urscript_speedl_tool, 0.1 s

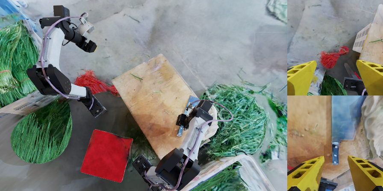R 238 838 73, -2 100 -3, 95 1 -33, 55. L -312 699 513, 27 91 32, 78 -1 -62, 94. Camera 898, 0 96 28, 100 0 0

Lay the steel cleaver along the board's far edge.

speedl(in_tool([0.002, 0.000, 0.066, -0.03, 0.07, -0.01]), a=5) # right
rq_move(104) # right
speedl(in_tool([0.000, 0.000, 0.000, 0.00, 0.00, 0.00]), a=5) # left
rq_move(0) # left
